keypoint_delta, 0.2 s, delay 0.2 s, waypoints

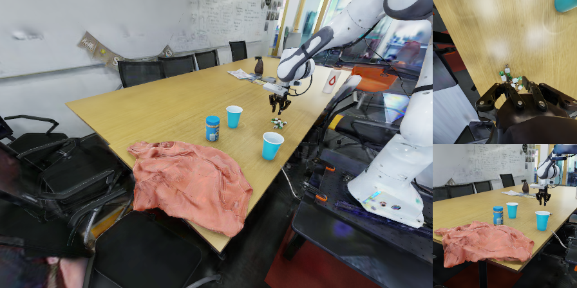R 388 458 928, 4 100 -1, -58 3 81, 41. Camera 565, 2 61 79, 100 -4 0

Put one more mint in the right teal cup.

R519507491490501506494498498
